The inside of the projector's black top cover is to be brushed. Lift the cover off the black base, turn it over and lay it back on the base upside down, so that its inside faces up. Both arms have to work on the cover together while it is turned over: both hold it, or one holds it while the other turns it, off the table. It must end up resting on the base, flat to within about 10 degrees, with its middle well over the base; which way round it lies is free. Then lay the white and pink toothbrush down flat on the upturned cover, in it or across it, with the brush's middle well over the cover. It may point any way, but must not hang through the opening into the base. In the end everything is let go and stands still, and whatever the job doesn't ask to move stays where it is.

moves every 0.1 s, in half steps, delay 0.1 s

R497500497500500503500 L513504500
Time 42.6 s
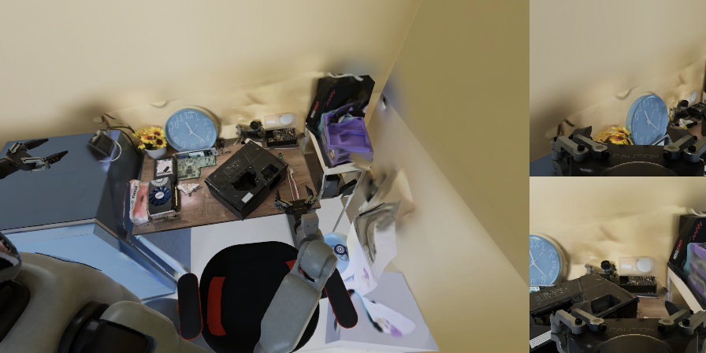C553 R526686374486525596599498515102e494700232 L337646391544528585588503453101e257660252

R495498497498500507500 L523508500498502501500
R488496492496498511500 L552518497497506503500e483456524
R486492489496496514500e515476477 L566524498497506503500e476442537
R490492490499498511500e521470472 L556518496497508503500
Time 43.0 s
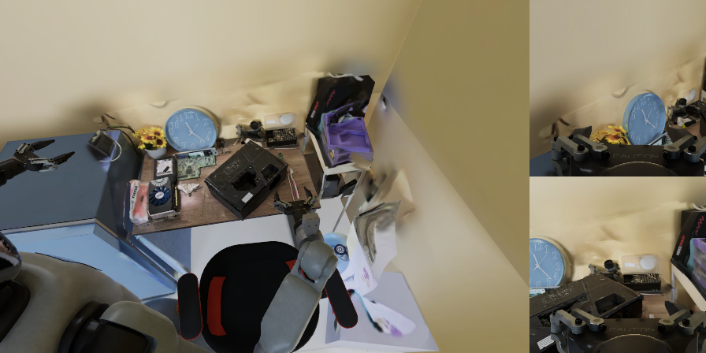C553 R524686373483526595599504516102e494700232 L343649391545530584588503452101e255656256

R491502489495498509493 L553516496497508503495
R484502487494496515493 L561520499497506503495
R484494487495498517495 L576526495497508503500
R492496491498500510500e519466472 L549518494e491470543
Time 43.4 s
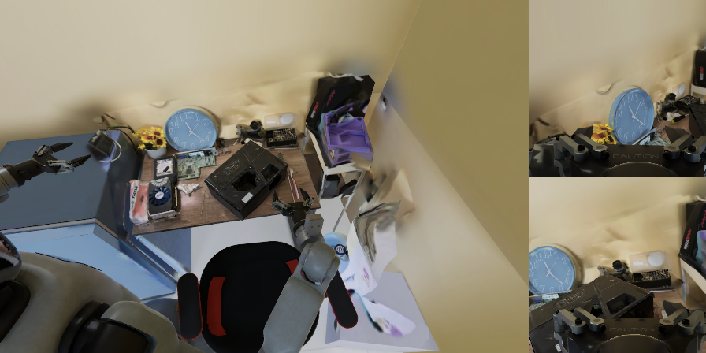C553 R521685370479527594597515518096e497696228 L355653391548532582586504449097e252649266

R491494492498498510500e526456466 L549518494496506501500e493470549
R487504487492496512500 L560520498497506503500
R484502487493498516500 L576524495497508503500
R492496491498498510500e514472479 L549518494497506503500
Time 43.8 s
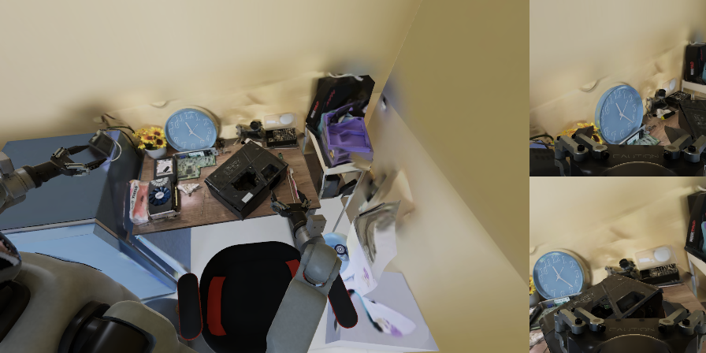C553 R519684368475527593595525519096e500690224 L366657391550534580584504446096e250643279

R491496492498498510493e519460472 L547518495497506503494
R489502486493498513493 L558522499497504503494
R486500486494498515494 L572528496497508503500
R491496492498498510500e513470482 L546518496498506501500
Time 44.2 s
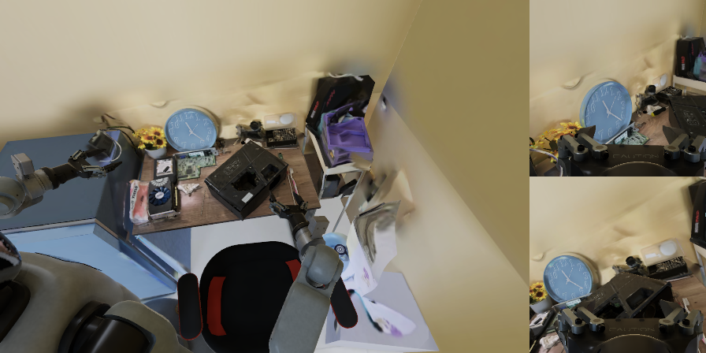C553 R516683366471527592592534519090e502686221 L378661391552536577582505442091e252639294

R491498492498498510500e515462477 L541518500497504503500
R490500488494498512500 L557522503497504503500
R487500484494498515500 L570526500496506501500
R492496491498498510500e512464483 L543518499
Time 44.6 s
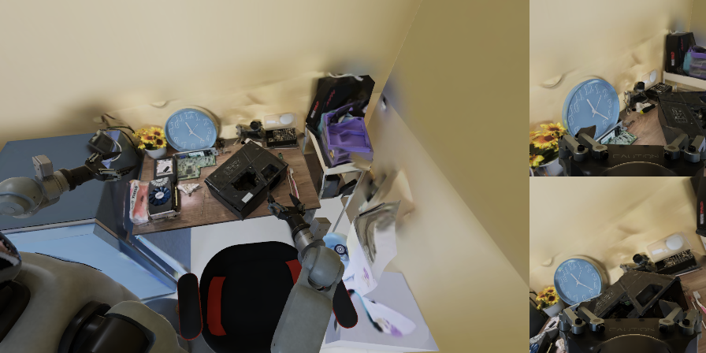C553 R513682364467526591588543520088e503681217 L389665390555538575580505440091e256635310

R491498492495498509493e516458482 L543518499497504503495
R488500489493498513493 L557522500495506504495
R486498486494498515495 L568526499495508504500
R491498492498498510500e509466485 L540516501
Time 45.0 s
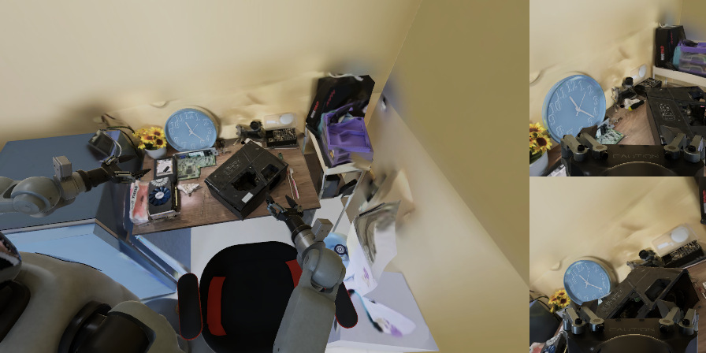C553 R511681362463525589583552520083e505675215 L400669390557541571577504436087e264632324

R490498490496498508500e511460486 L542516497498502501500
R487498487496498514500 L557522495497504503500
R486498486494498515500 L571526489497508503500
R491498492496498511500e510466490 L542514497
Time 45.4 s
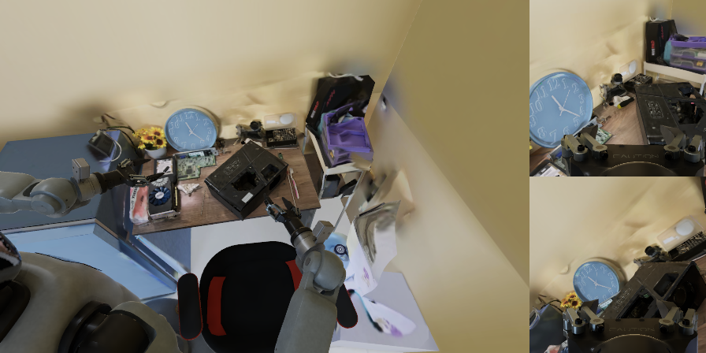C553 R508680360459524588577560519082e506670212 L411673389558544569575504434086e273630336

R491498492496498511493e512458490 L540514496498502501494
R487500487494498512493 L556518493497504503494
R486500486494498515495 L570522485494506502495
R488496492498498510500e508468494 L542514494
